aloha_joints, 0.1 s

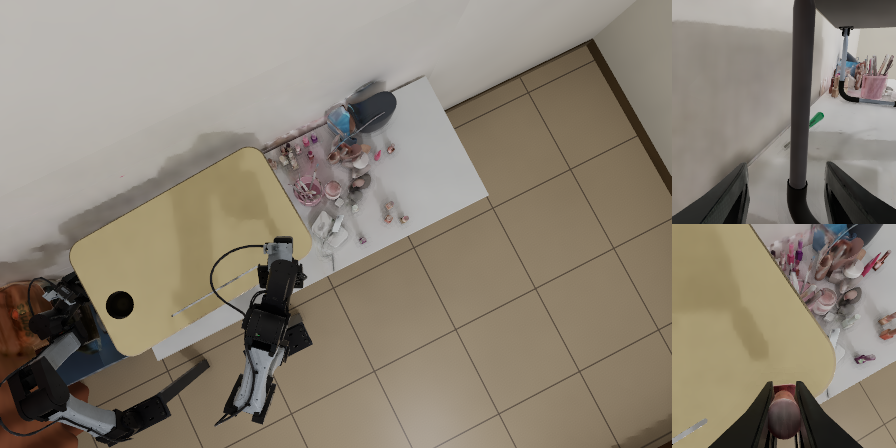R joints -43 78 108 -82 -10 -14, 235 -429 358, 56 -29 -77, -44 -90 2, 14. L joints 2 127 54 79 65 -6, 459 118 123, 47 -88 4, -88 -47 1, 49. Camera 161 -524 1466, 8 -5 -100, -44 -90 1
[0.042, 2.219, 0.941, 1.379, 1.127, -0.106, 0.50, -0.745, 1.356, 1.877, -1.427, -0.170, -0.236, 0.15]

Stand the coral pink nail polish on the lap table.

[0.042, 2.219, 0.941, 1.379, 1.127, -0.106, 0.51, -0.622, 1.359, 1.949, -1.436, -0.119, -0.160, 0.00]
